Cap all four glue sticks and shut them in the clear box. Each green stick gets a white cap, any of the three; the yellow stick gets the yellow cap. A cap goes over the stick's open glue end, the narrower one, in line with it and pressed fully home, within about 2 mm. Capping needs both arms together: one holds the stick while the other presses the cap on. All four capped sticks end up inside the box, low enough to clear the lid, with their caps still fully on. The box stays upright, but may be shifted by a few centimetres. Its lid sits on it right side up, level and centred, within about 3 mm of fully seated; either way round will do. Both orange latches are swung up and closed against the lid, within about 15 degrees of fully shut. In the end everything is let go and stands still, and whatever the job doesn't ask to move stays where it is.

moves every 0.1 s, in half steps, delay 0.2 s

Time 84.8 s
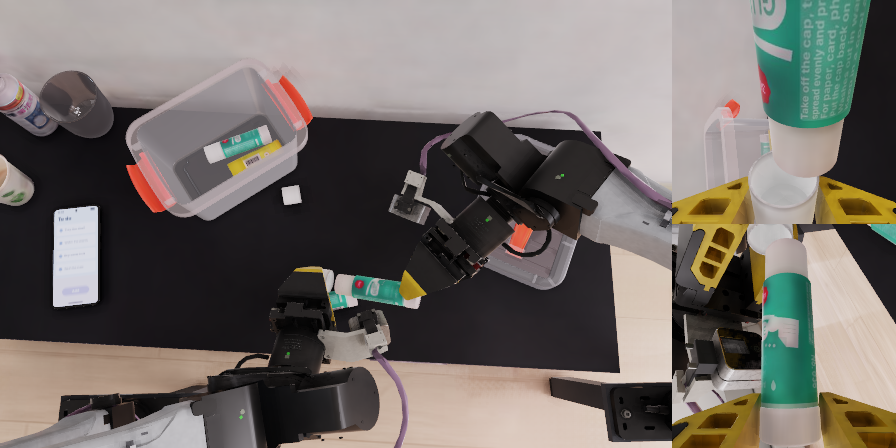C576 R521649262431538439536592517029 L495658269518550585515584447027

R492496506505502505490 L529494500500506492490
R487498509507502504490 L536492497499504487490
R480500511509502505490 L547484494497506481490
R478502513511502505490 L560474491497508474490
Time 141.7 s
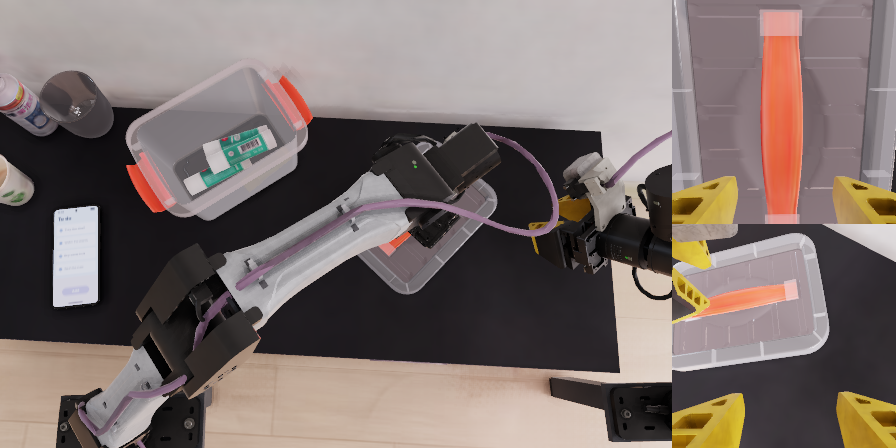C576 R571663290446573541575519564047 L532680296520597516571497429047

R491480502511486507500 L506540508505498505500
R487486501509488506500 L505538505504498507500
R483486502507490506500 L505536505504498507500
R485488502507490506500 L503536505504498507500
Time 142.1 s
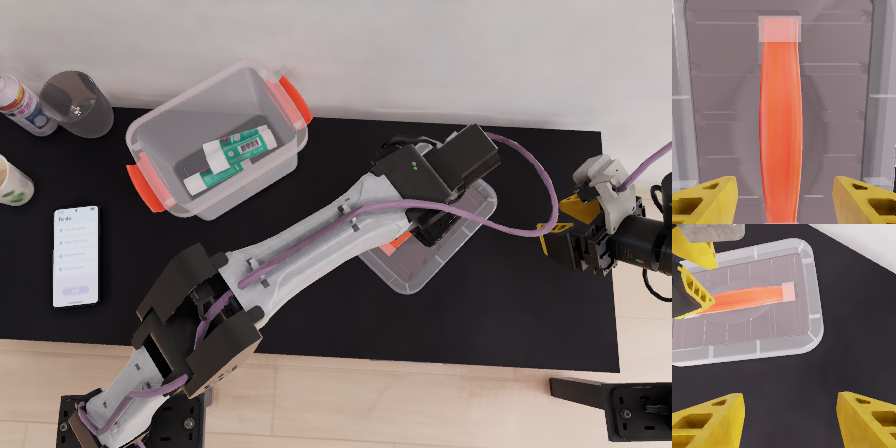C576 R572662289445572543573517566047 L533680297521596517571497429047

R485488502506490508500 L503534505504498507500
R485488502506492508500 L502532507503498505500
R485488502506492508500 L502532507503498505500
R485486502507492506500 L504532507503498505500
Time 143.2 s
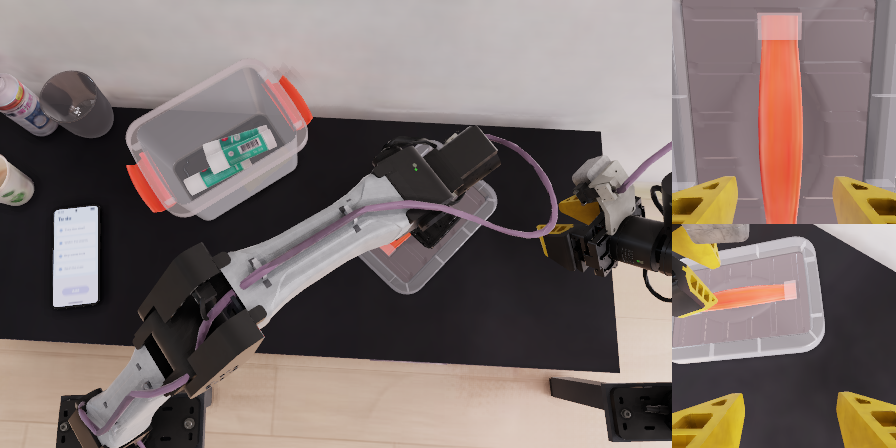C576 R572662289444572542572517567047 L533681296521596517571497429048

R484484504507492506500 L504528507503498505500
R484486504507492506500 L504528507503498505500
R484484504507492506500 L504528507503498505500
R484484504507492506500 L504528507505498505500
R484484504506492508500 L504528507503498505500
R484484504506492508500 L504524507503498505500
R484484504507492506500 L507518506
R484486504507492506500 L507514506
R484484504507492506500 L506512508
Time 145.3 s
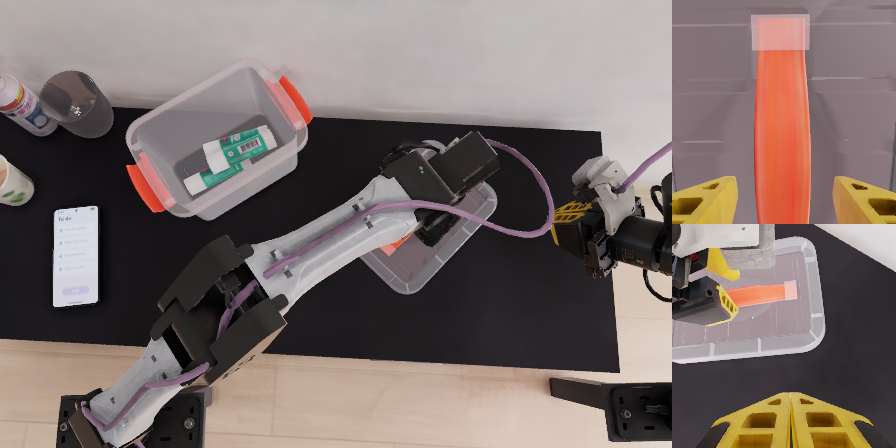C576 R572662289444572542572517567000 L534689298519597517570499429048

R484486504507494506500 L499530502502502507500
R486486505507494506500 L499530502502502507460
R486486507507494506500 L499530502502502507460
R486486507506494508500 L500530500503502505472
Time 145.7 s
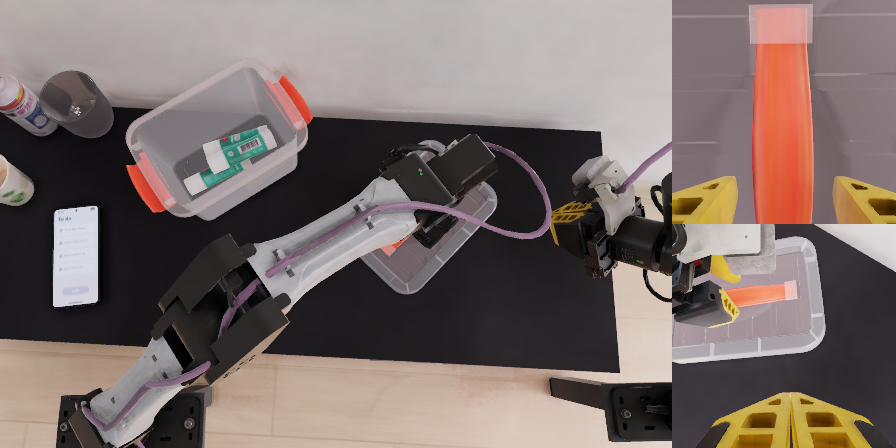C576 R572662289444572542572517567000 L534690298518597518570500429038

R486486505507494506500 L500530500501504504471
R484486504507494506500 L500530500501502504471
R484486504506492508500 L502504501
R486484505506494508500 L502476501500500500490
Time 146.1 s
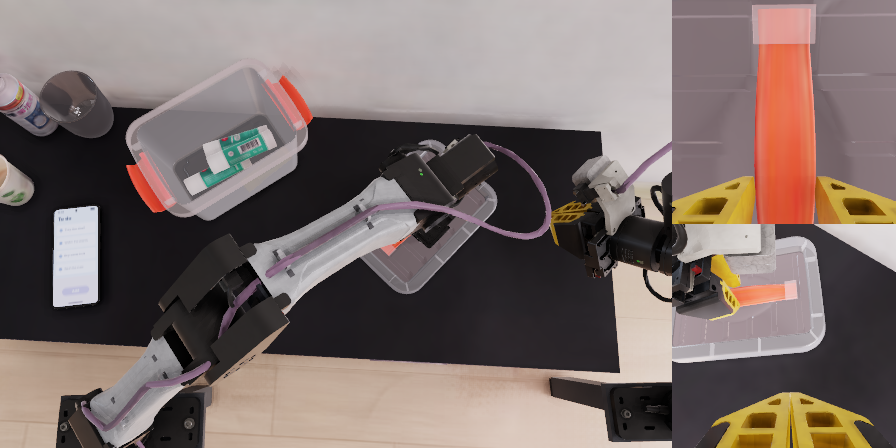C576 R572662289444572542572517567000 L534690299518597518570500429030

R486486505507494506500 L496448499
R484486504507492506500 L492422498
R484486504507492506500 L496422501503502497490
R484486504507494506500 L487404501506504493490
R484486504507492506500 L478388498506506491490
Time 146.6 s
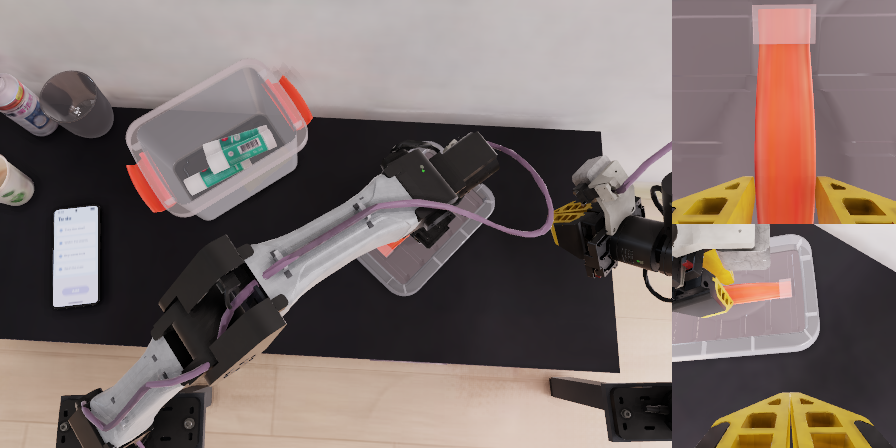C576 R572662289444572542572517567000 L532688297515598516570500429030

R484484504506494508500 L470374496506506491490
R486486507507494506500 L473400499506506493490
R475488510508490508500 L464414496503506495490
R465490513508488510500 L456422494503506497490
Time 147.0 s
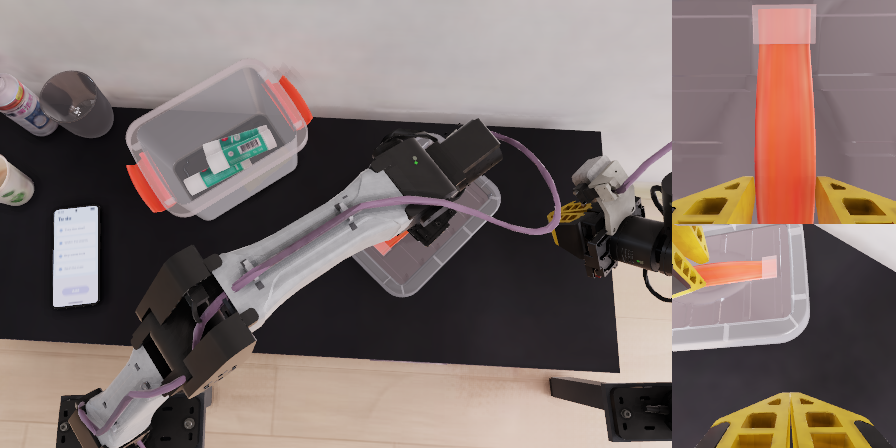C576 R572662289444572542572517568000 L530675296519597516569499428030

R456494519510486511500 L447416490501508498490
R460494516508488510500 L458424493503506497490
R446492523511484513500 L455422498503506495490
R432490529514478516500 L447426498503508495490
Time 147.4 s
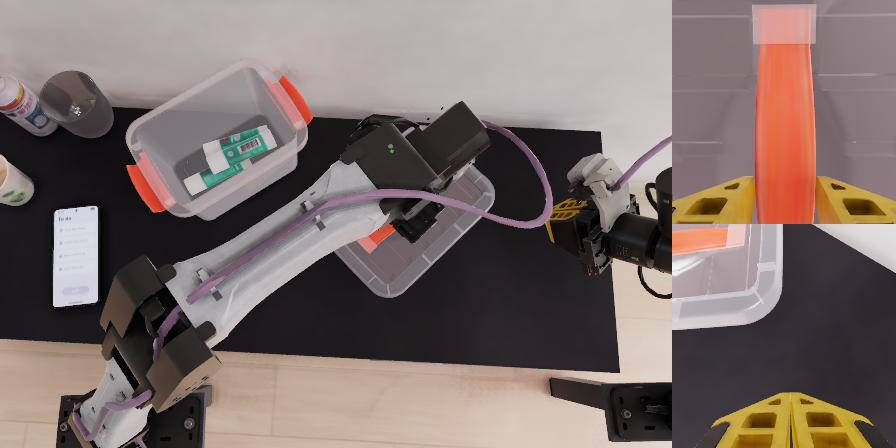C576 R571663290444571541571517568000 L524666295520597515568497427030

R416494535516474519500 L432426498503508497490
R430484531516478519500 L446438500503506497490
R417472538521476522500 L443440505505508497490
R407468547526474528500 L438448506503510497490
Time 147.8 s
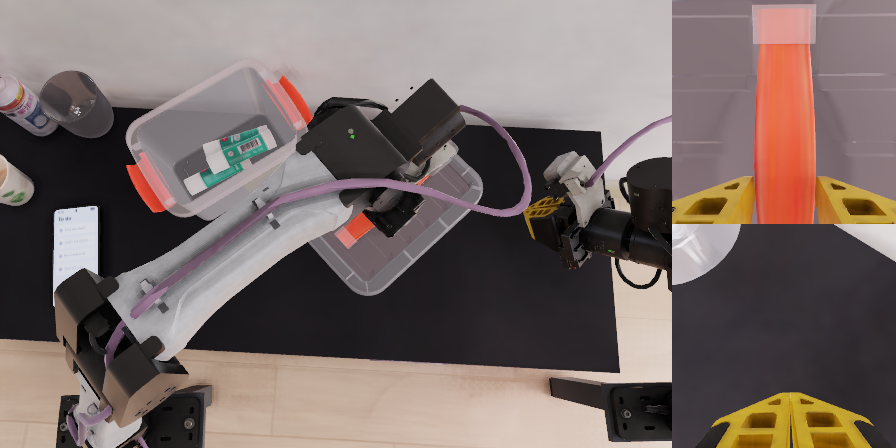C576 R566668292441571538568519571000 L517656295522597514567496425030

R390478553526470528500 L421450510501510496490
R411478538522474525500 L438458508503508497490
R411472538524472525500 L439460513505508495490
R404468543526472528500 L436464514505512495490
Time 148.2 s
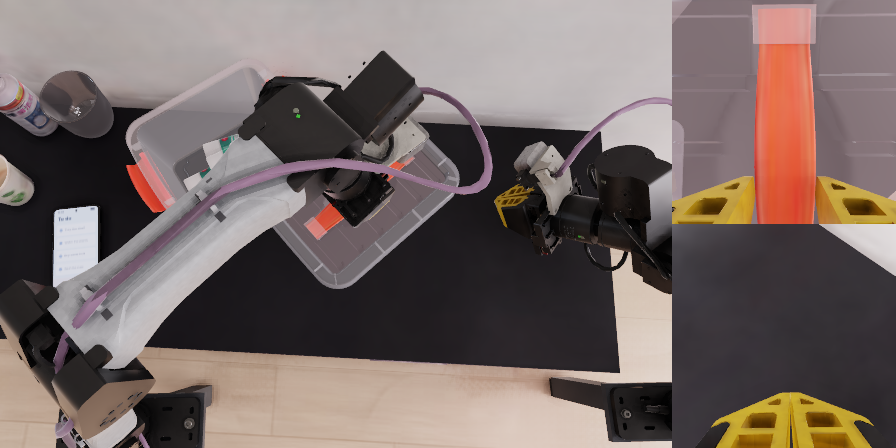C576 R557671298434566536561519577000 L507651297523596513566495425030

R390476549527468530500 L423468517503512495490
R412478534522474525500 L440470517503510495490
R415480531522474525500 L439472519505510495490
R408476535524472527500 L439478519503512495490
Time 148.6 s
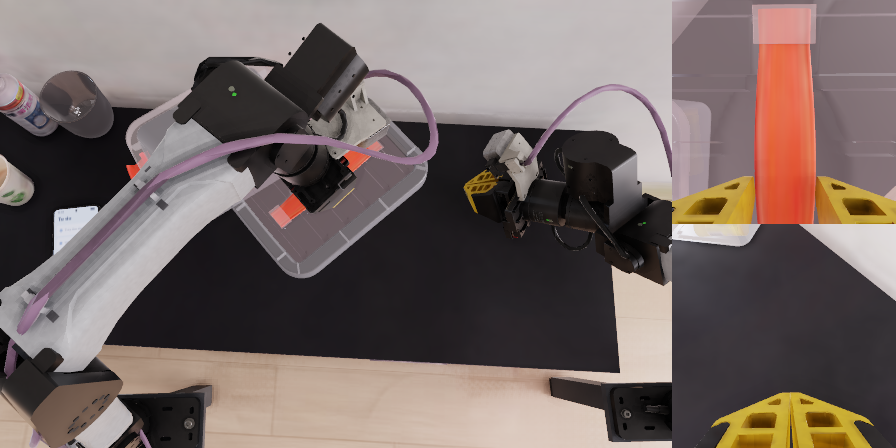C576 R546673303426559533553519583000 L496648300524596513564494424030

R393482544527470530500 L426482520503514495490
R416484529522474525500 L441480517503510495490
R417484523522474525500 L440480517506512493490
R412480528524472525500 L440480517506514493490
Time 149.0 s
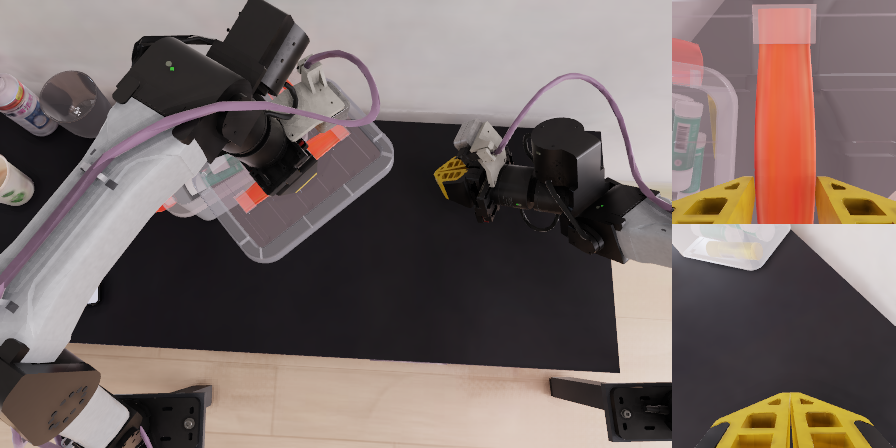C576 R536675309420552530544518588000 L485647304525596512563493423030

R396484539528470528500 L428482520504514493490
R419488524523474523500 L443482518505512495490
R423492519521474522500 L445482518505512495490
R416490521522474525500 L443484518504514493490
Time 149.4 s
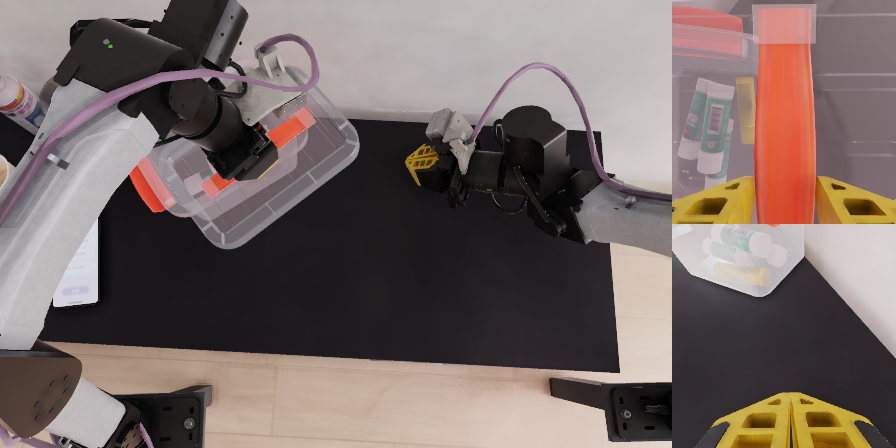C576 R526677315414543526536516592000 L474646308527596511562492422030

R401492531526472528500 L434484524504514493490
R397498528526472528500 L432490531504512493490
R399500523526470528500 L445498535506514493490
R412494518524474525500 L467506529503514495490
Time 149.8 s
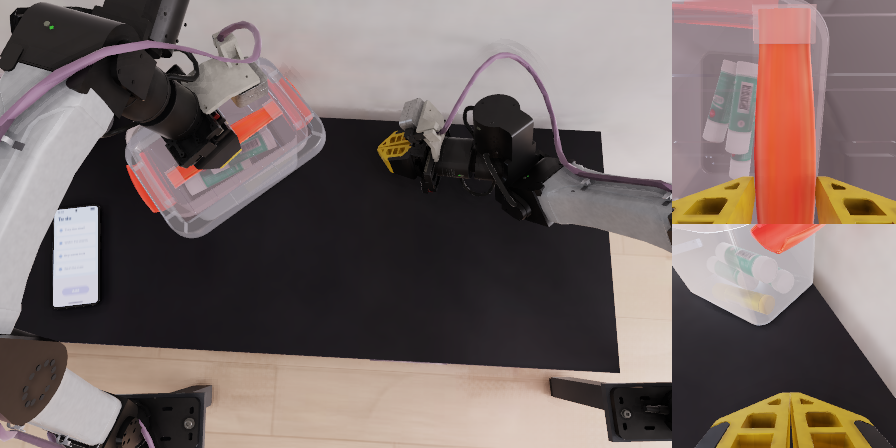C576 R515679321409535522527512595000 L463646311529595510560491420030

R418488513523476523500 L483518526502514494490
R427488509520478520500 L489518524501510496490
R441488503516480517500 L496510522503508495490
R449494499513484512500 L501508521505506495490
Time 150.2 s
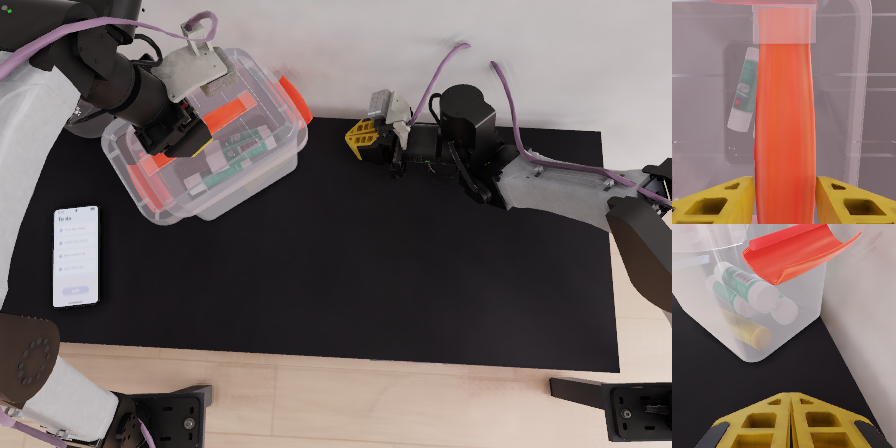C576 R503680326405525517519507598000 L456648315530595509557490418030

R455502496510488509500 L503506521505506495490
R455504498509488506500 L504508522505504495490
R460510495505490503500 L503508519
R465514493501490502500 L502506515
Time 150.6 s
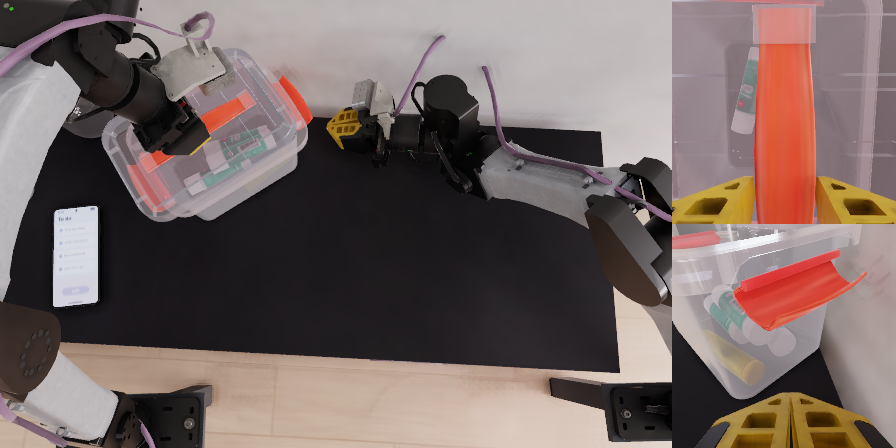C576 R496678329403519514515502599000 L455649316531595509555490417030

R469516492501492502500 L503504513
R473518493502492501500 L503504511
R473518493502492501500 L503504511
R473518493502494501500 L504504509
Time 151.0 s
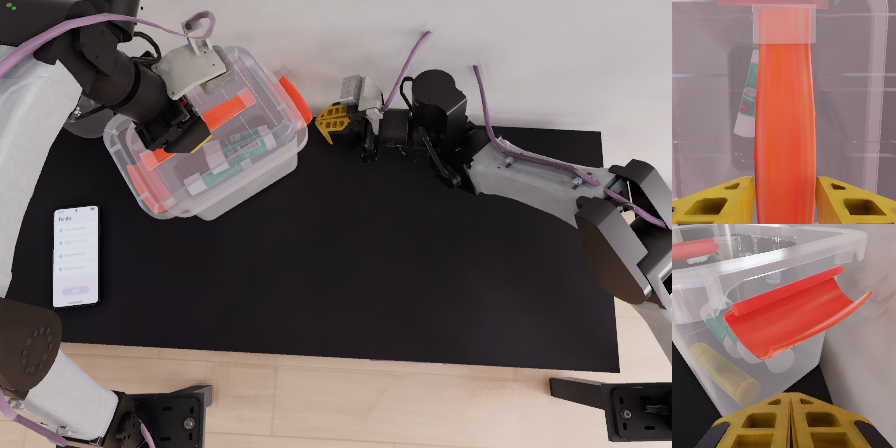C576 R492677331402518513514501599000 L455650317531595510555491417030

R475518493501494502500 L502504509
R480518490501494502500 L502504509
R484520490502494501500 L502504509
R488518491502494501500 L502504509
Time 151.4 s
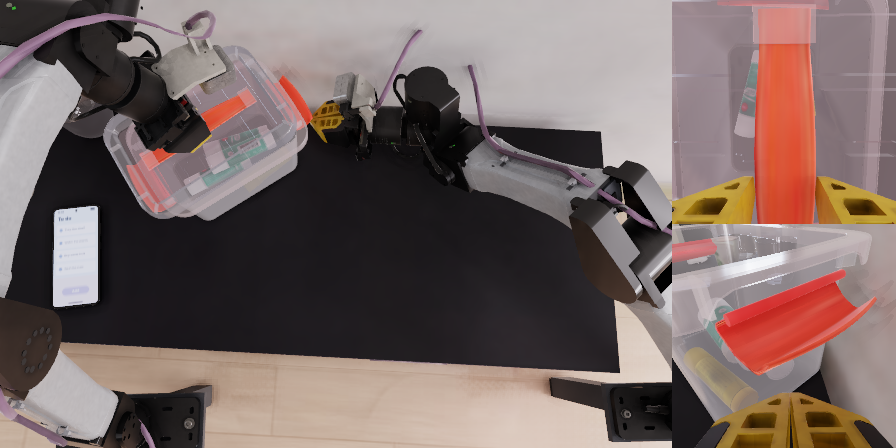C576 R490677331402518513513502599000 L455650317531595510555491417030

R488514491503494503500 L502504509
R488512491503494503500 L502504509
R486512490503494503500 L502504507
R486512490503494503500 L503500505
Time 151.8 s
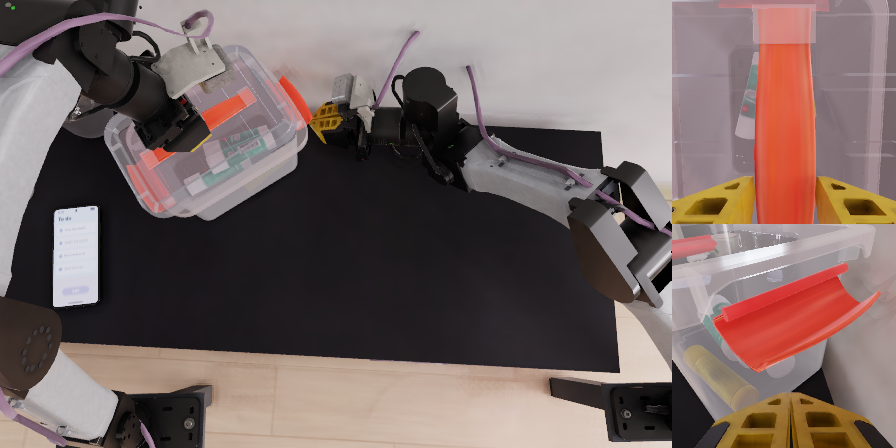C576 R490678331403519512513502599000 L455650317532594510555491417030

R486512490503494503500 L503498503
R488514491503494503500 L501496502
R488514491503494503500 L501496502
R490512489503494503500 L501496502
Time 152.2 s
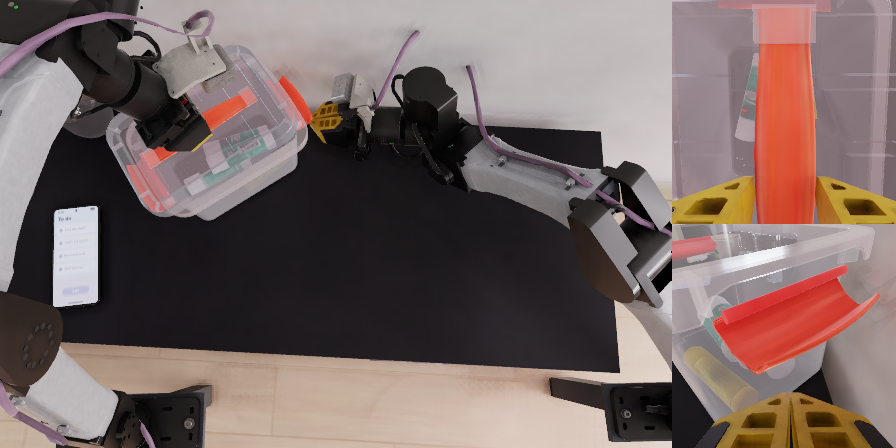C576 R489678331402518512513502599000 L455650318532594510554490417030

R490506491503496503500 L501496502
R490502491505496503500 L501496502
R490502491505496503500 L501496502
R490502491505496503500 L501496502
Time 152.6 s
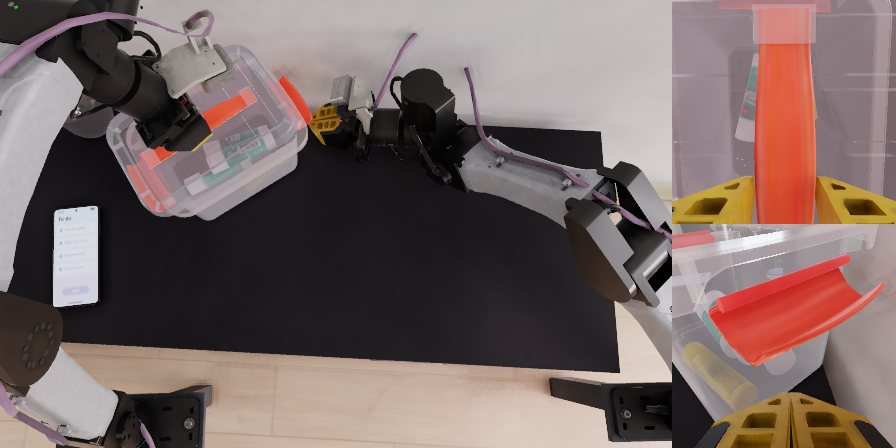C576 R489679331403519512513503599000 L455650318532594510554490417030

R492502492503496503500 L501496502
R491502494503496503500 L501496502
R493502494503496503500
R493500496503496503500
R495500495503496503500
R495500497503496503500
R495502495503496503500
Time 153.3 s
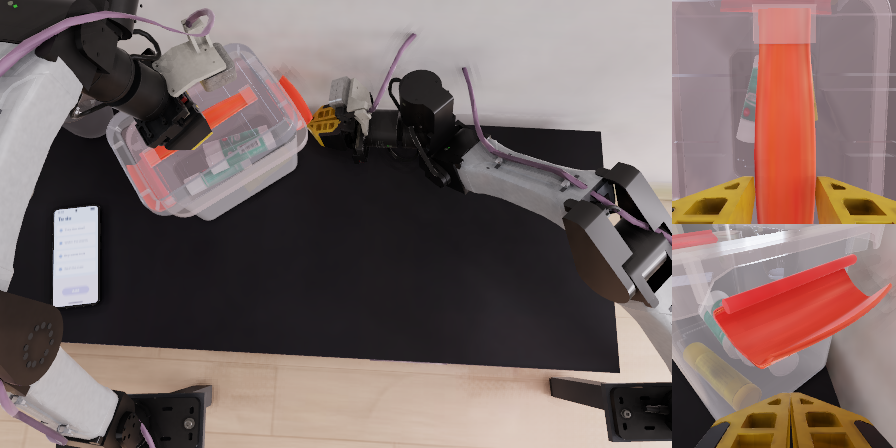C576 R489679331402519512512503599000 L455650318533594510554490417030

R495502495503496503500
R495502495503496503500
R495502495503496503500
R495502495503496503500 L499508504
R495500495503496503500 L498514508
R495498495 L495524509498500501490
R497494497 L495530511
R498492499 L494528507
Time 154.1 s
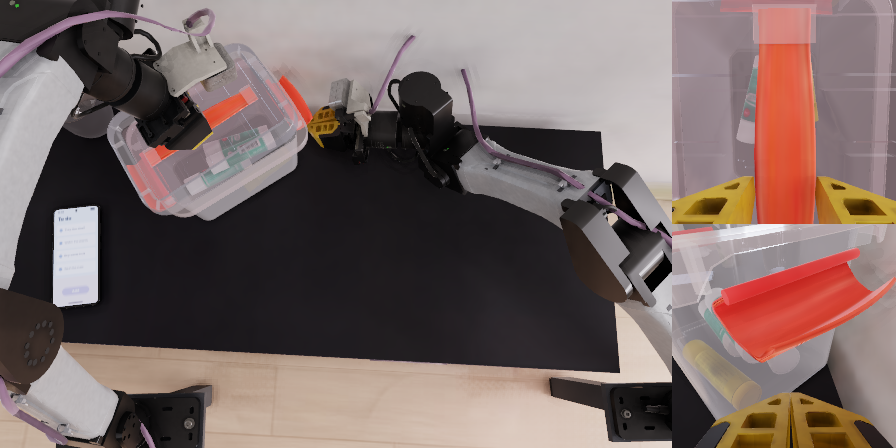C576 R488680330402518511512502599000 L455651319532594510554490417030

R498494499 L495526503501500502490
L501524498
L505524497499498502490
L513520497
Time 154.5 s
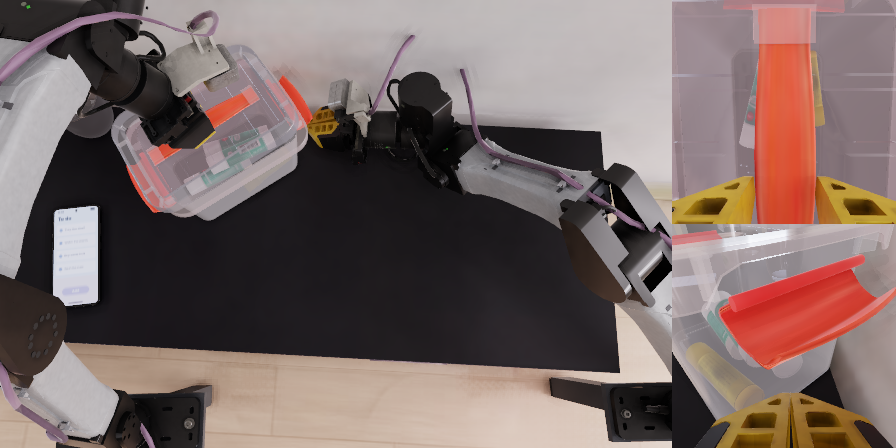C576 R488679330402518510511502599000 L455654320532594510554490416030

L519520497497496503490
L523514500499496504490
L524508502501496504490
L516514500500494508490
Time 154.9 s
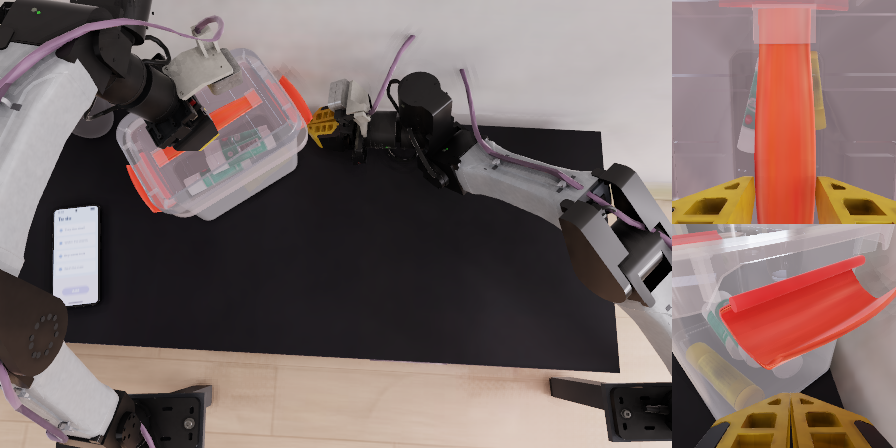C576 R488679330402517510511502599000 L457656320533594510554490416030

L511518499499494510490
L509520496501496513490
L507522496502496515490
L503526495502496517490
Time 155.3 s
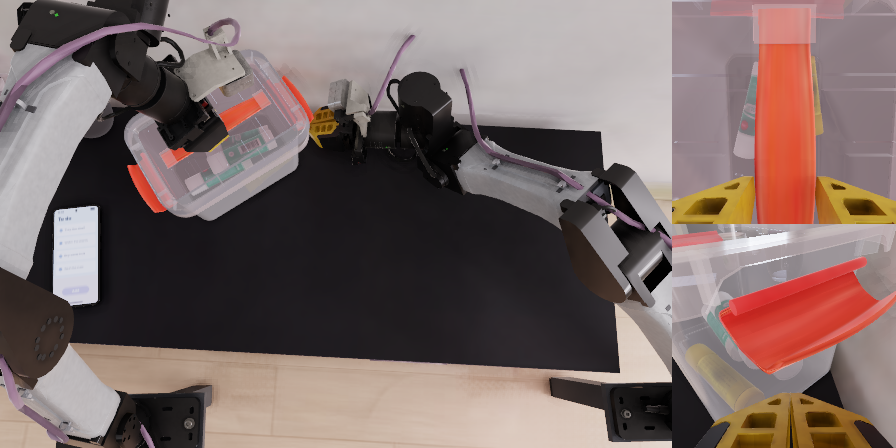C576 R488679330402517510511501599000 L459656320530595510555492417030

L500528492502496517490
L496532491500496516490
L494532490498496516490
L493528488497496512490
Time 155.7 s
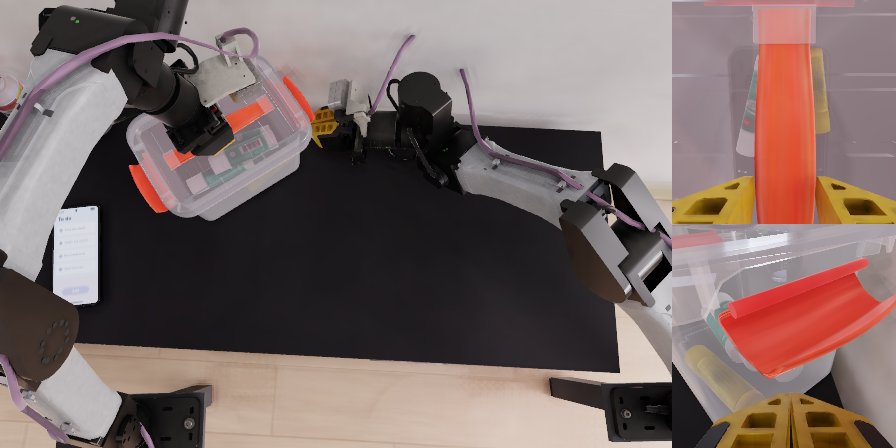C576 R488679330402517510511501599000 L460659320524596511555496416030

L492532485495496511490
L491538481491496512490
L489542478489496511490
L488546474486496513490
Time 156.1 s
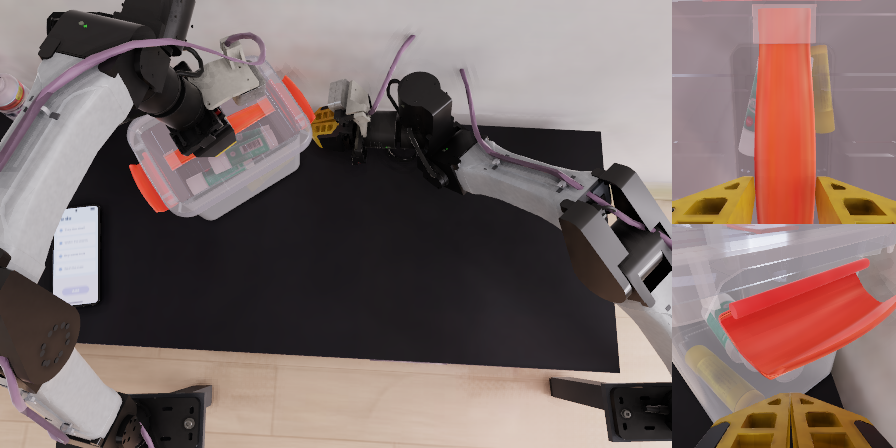C576 R488679330402517510511501599000 L460660320522597512555498416030

L488546474484496512490
L487548472484496512490
L487548472482494512490
L487548472482494512490
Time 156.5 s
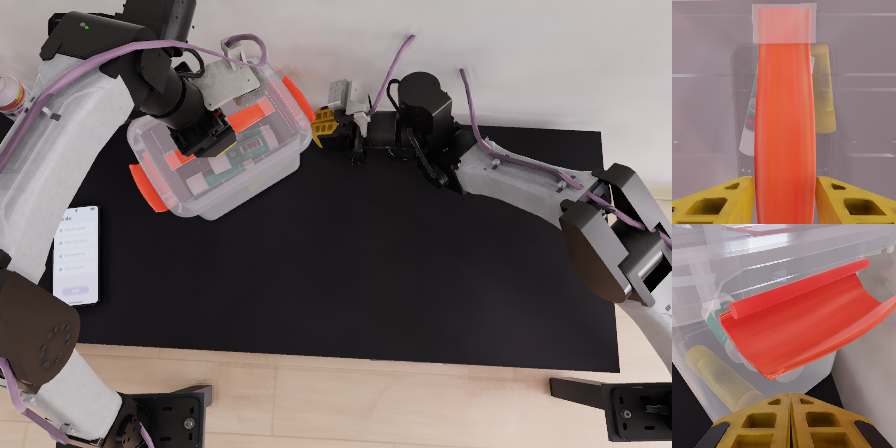C576 R488679330402517510511501599000 L460660320521597513555499416030

L487548472482494512490
L487546472482494512490
L489546472482494512490
L489546472482494512490
L489546472482494512490
L489546472482494512490
L488546474484494512490
L488544476485494510490
L488544476485494510490
L488544474483494510490
R500490500503500503500 L488544474483494510490
R498480499507500506500 L488544474483496510490
R501472504511500511500 L488544476485494510490
R502464507513500512500 L488544476485494510490
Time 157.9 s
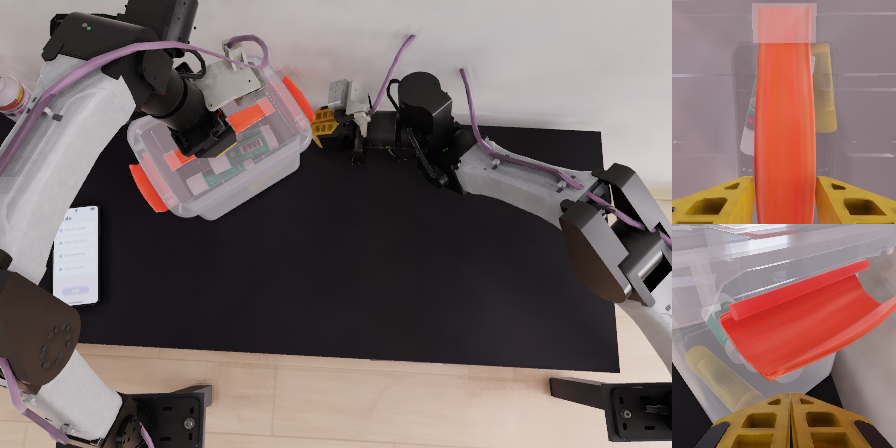C576 R488679330402517510511501599000 L460660320520597513555500416030

R502460507515502514500 L488544476485496510490
R502458507517502515500 L488544476483496510490
R502446507520502520500 L488544474483496510490
R502436507523502523500 L488544476485496510490
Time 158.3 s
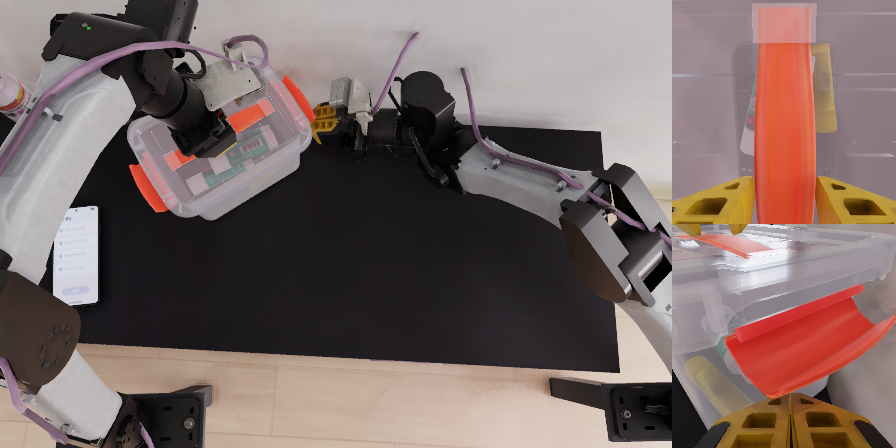C576 R488676331401513511510497599000 L460660320520597513555500416030

R500430500526500526500 L488544476485496510490
R497432495525500523500 L488544476485496510490
R499450496518500517500 L488544476485496510490
R497456489515498514500 L488544476485496510490
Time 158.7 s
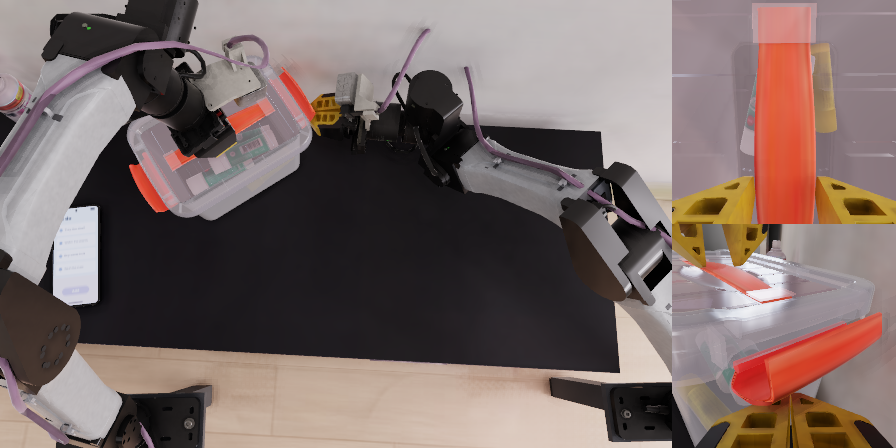C576 R488671332401504512512489599000 L460660320520597513555500416030

R492454483514498516500 L488544476485496510490
R492462483513498514500 L488544476483496510490
R492472483508498508500 L488544474483496510490
R488474476508496508500 L488544476485496508490
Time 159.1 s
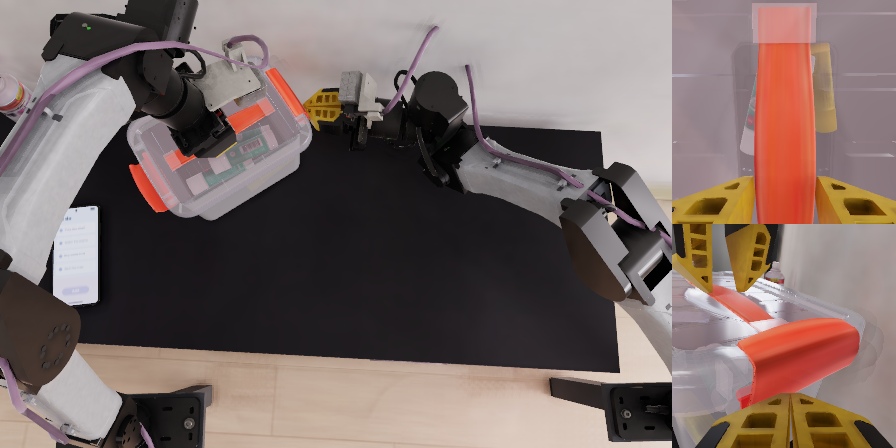C576 R488666332401498512512484598000 L460660320520597513555500416030

R486478474507494506500 L490544477485496508490
R483482471505494505500 L490544477485496508490
R480482466503492505500 L488544474483496510490
R480484466503492505500 L488544474483496510490
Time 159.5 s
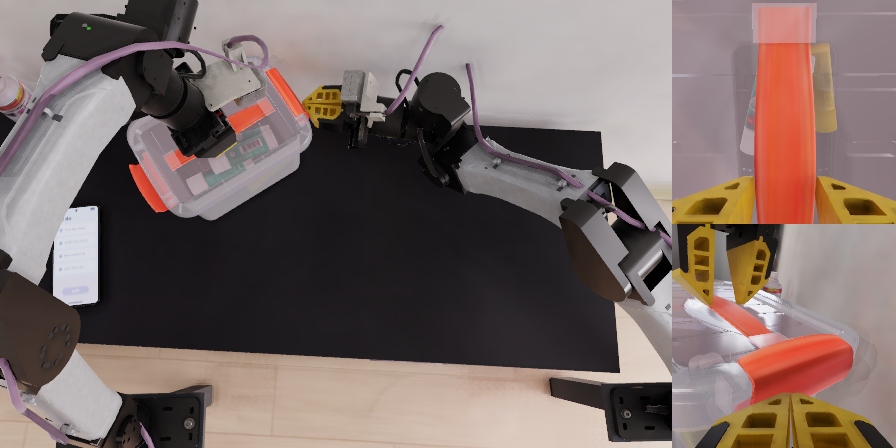C576 R488664332401494512513481597000 L460660320520597513555500416030

R482486468503492503500 L488544474483496510490
R482488468503492503500 L490544477485496508490
R480488468501492502500 L490544477485496508490
R482488468501492502500 L488544476485496510490
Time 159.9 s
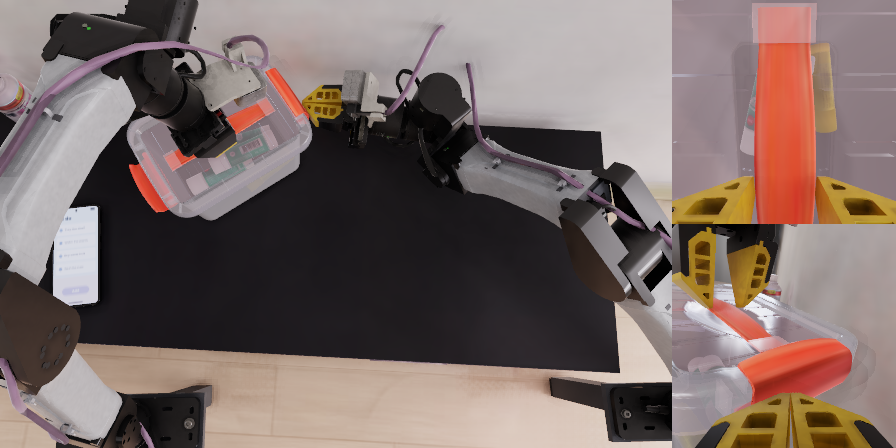C576 R488663332401493513514480597000 L460660320520597513555500416030

R480488468501492502500 L488544474483496510490
R482490468501492502500 L488544474483496510490
R482488468501492502500 L488544476483496510490
R482488468501492502500 L490544477485496508490
R480488468501492502500 L490544477485496508490
R480488468501492502500 L488544476485496510490
R482488468501492502500 L488544474483496510490
R482490468501492502500 L488544474483496510490
R482488468501492502500 L488544476483496510490
R480488468501492502500 L488544476485496508490
R482488468501492502500 L490544477485496508490
R482488468501492502500 L490544477485496510490
R482488468501492502500 L488544474483496510490
R482488468501492502500 L488544474483496510490
R482490468501492502500 L488544476483496510490
R482490468501494502500 L490544477485496510490
R481490470501494502500 L490544477485496508490
R487498478500496500500 L492530483490496506490
R493506488497496497500 L496516491495498503490
R502510501495500497500 L498508493498498501517
R513512514495502495500 L501498498500500500517
R511512511495502495500 L501496498500500500516
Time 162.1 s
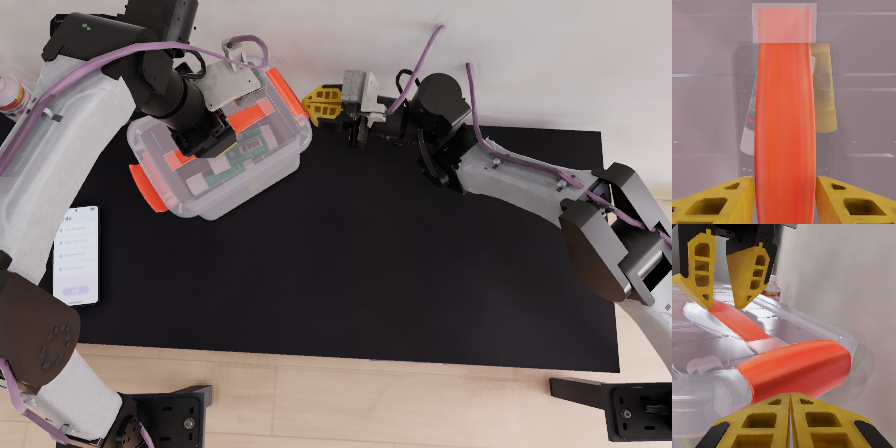C576 R488663332401493513514480597000 L460660320520597513555500416030

R511512511495502495500 L498494499
R511512511495502495500 L498478499
R511512511495502495500 L498462499
R511512511495502495500 L482446489508500492500
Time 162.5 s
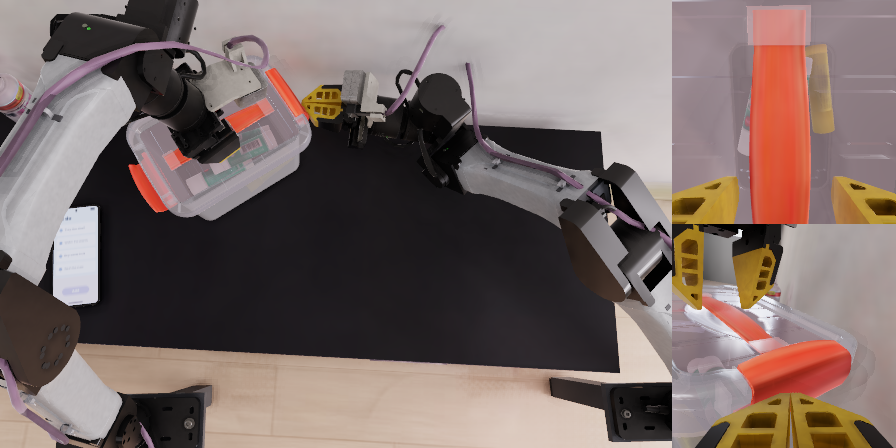C576 R488663332401493513514480597000 L460660320521597512555499416046

R511512513495502495500 L465438476512500485500
R511512513495502495500 L446452454517500476500
R511512513495502497500 L431454448527500470500
R511510513495504497500 L442462455531504471500
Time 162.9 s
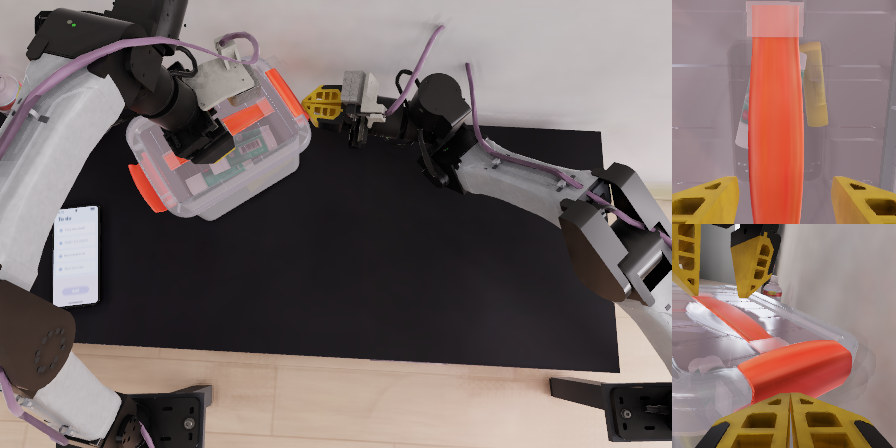C576 R487663332401493512513480597000 L457657317524596512555497417046

R511510513495504497500 L451470466535506470460
R511512513495504495500 L456480472537510469460
R511512513495504495500 L456486472535508470474
R511512513495504495500 L453486469535508468500
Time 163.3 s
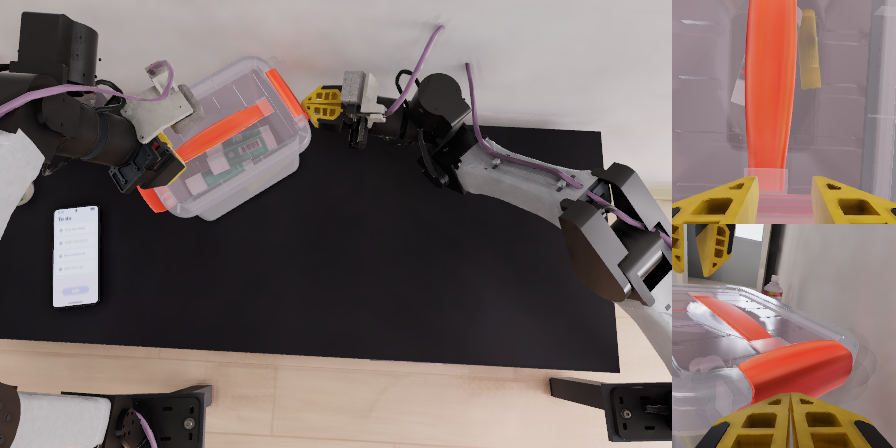C576 R487663331401493512513480597000 L445655308535591520558495419015

R511510513495504497500 L454484471539510469500
R511512513495504497500 L456488470537512471500
R511510513495504497500 L458498470539512471500
R511510513495504497500 L460508471539512469500
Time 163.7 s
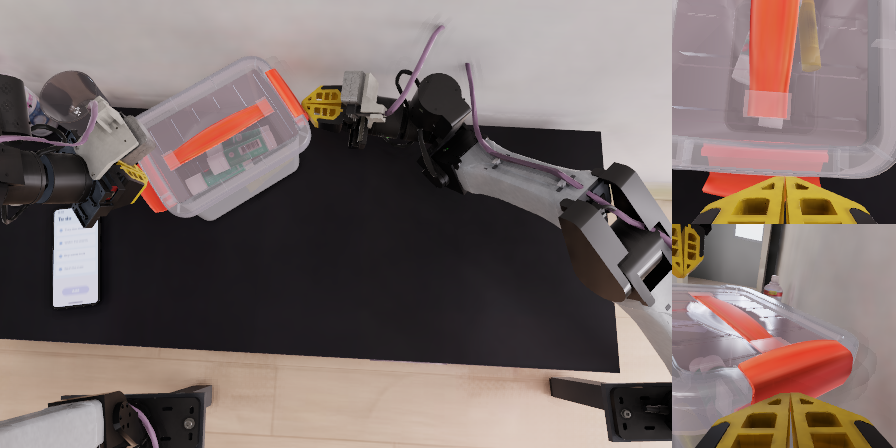C576 R487663331401493512513480597000 L435658300548583529559493420000

R511510513495504497500 L464510472539512471500
R511510513495504495500 L475524485539512471500
R511510513495504495500 L487540501541512472500
R511508513495504497500 L497550505536510472500
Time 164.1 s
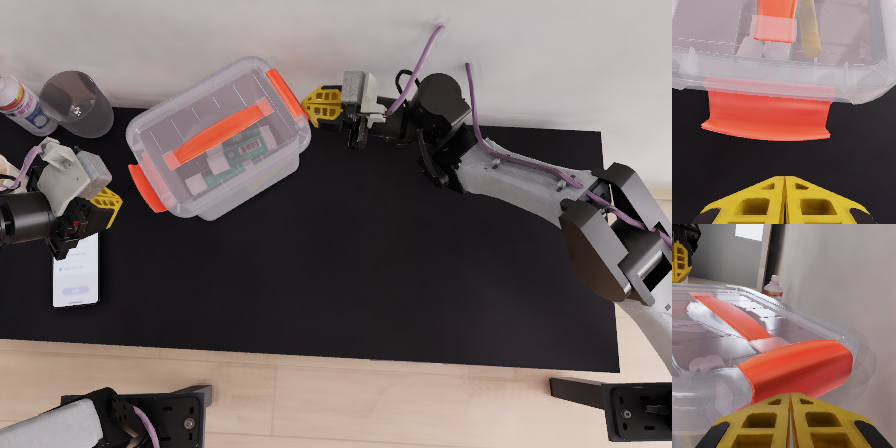C576 R487663331401493512513480597000 L426663295559571537559493420000

R511502513 L511552520536508472500
R511500513 L521546537540506474500
R509500513 L521528537537504479500
R509498513 L526514540531502484500
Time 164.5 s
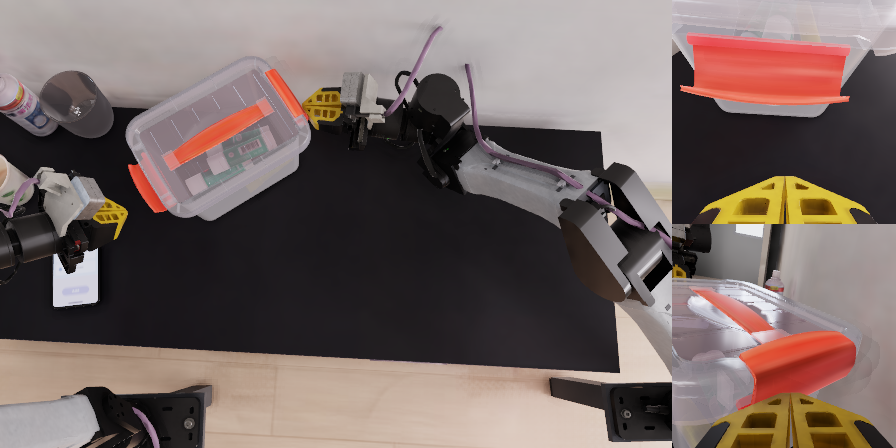C576 R488665331401495512513481597000 L425674294569558543556493418000

R511498513 L534498544530502487500
R511498513 L539492541523502490500
R511498513 L534494534515500492500
R508496515 L525490530510498492500
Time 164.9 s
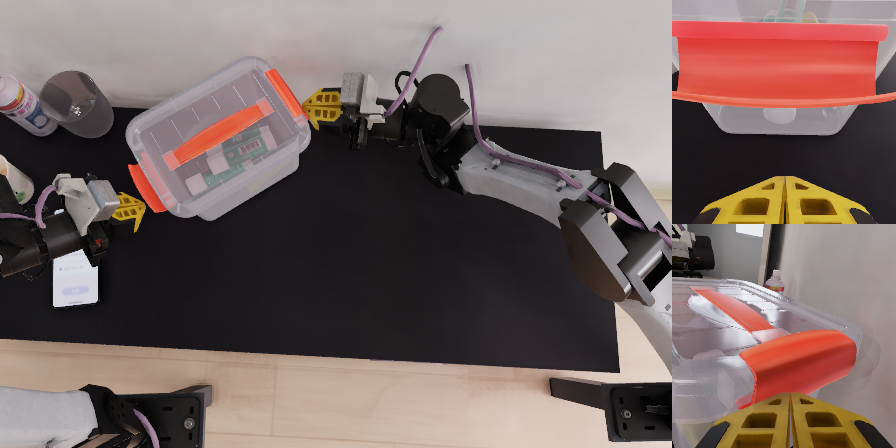C576 R488665331401495512513482597000 L429680299574548547555498416000

R508496515 L520488524510498494500
R508496510 L515484514507498496500
R506496510 L512480507505500495500
R506496510 L509472505505500495500
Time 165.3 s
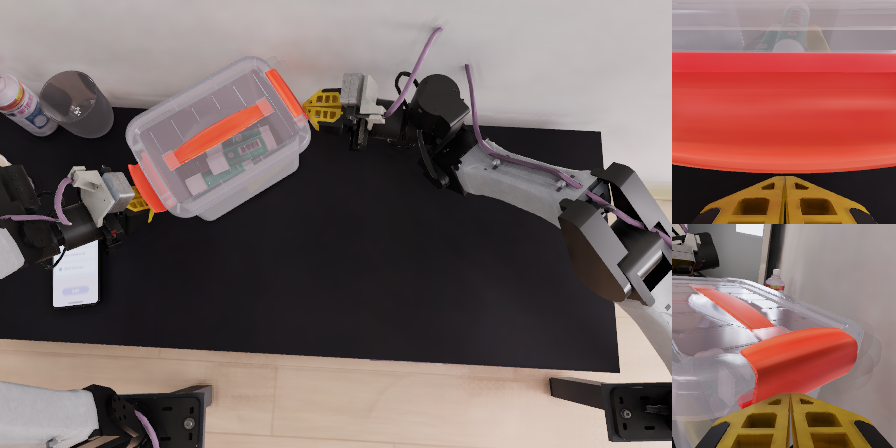C576 R488665331401495512512482598000 L433681303575545549555500417000

R508494510 L509462505505500497500
R506494510 L506456502507502498500
R506494510 L502448501507502498500
R506494510 L496448499507502498500
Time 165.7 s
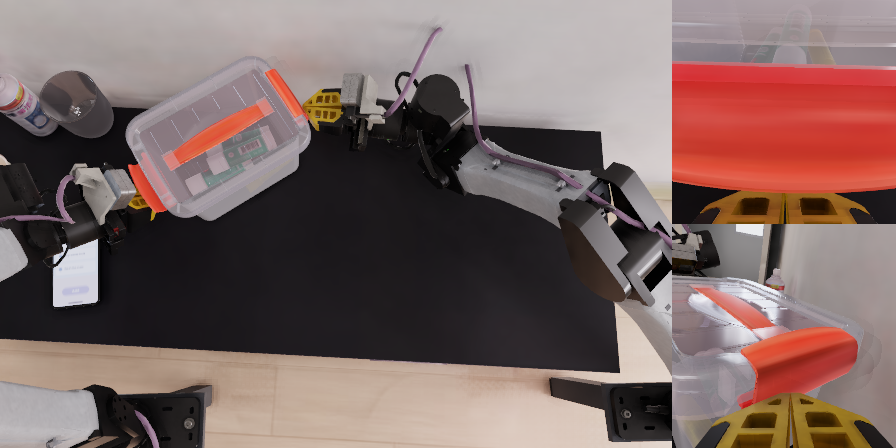C576 R488665331401495512512482598000 L433680303575545549556498417000

R506494510 L492448498509502498500
R506494510 L493448494509502498500
R504494507 L489448493509502498500
R504494507 L493444496510502501500
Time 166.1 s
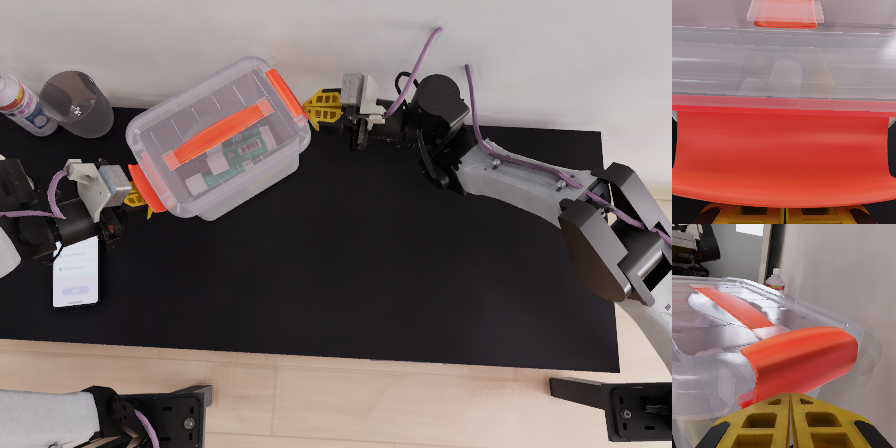C576 R488665331401495512512482598000 L433676303575545549556497417000

R504492507 L495444497510502501500
R503492505 L500442500512504501500
R501492502 L503438505513504499500
R490492489502498501500 L508436510515504500500
